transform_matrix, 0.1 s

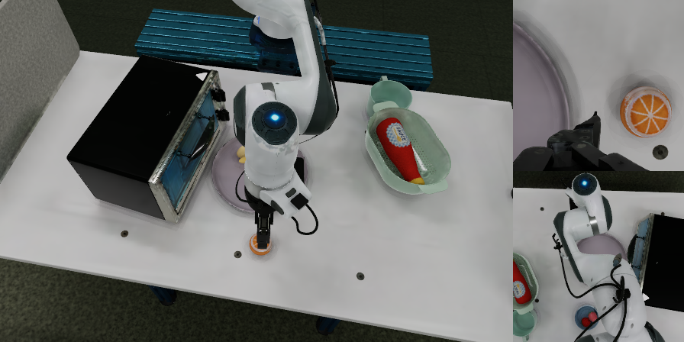R 724 50 80, 1 -1 -100, 99 12 1, 73. Camera 1101 99 918, -54 -9 -84, -16 99 -1
matrix: -0.117 0.993 0.014 0.724 0.993 0.117 -0.013 0.050 -0.015 0.013 -1.000 0.080; gripper: 0.073

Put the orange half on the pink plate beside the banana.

matrix: -0.102 0.995 -0.003 0.734 0.995 0.102 0.000 0.051 0.000 -0.003 -1.000 0.067
